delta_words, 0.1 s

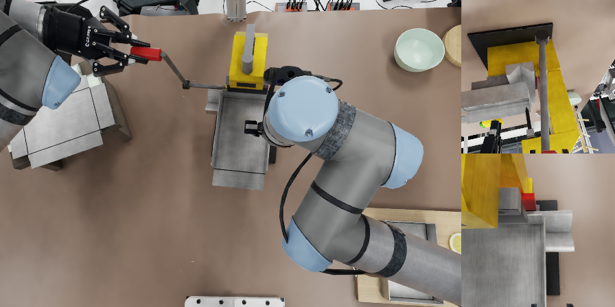R 65 623 193, -2 98 20, 99 4 -12, 32. L -207 513 338, 88 48 -2, 12 -17 98, 28. Camera 833, -5 97 23, 100 5 0

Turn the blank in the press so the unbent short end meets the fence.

R left 7 down 31 away 6 tipaway 0 open 1 L right 0 tipaway 0 open 1
